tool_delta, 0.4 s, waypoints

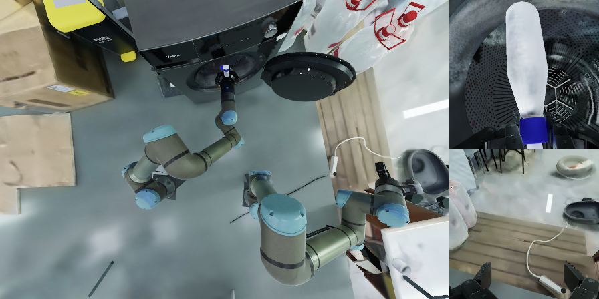R 708 763 -158, 59 74 33, 48 0 -88, 87. L -40 907 385, -7 29 95, -100 0 -7, 31. Camera 1426, -5 100 -7, 100 5 0

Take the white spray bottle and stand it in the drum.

R501631509483493520500 L483516573490495497469
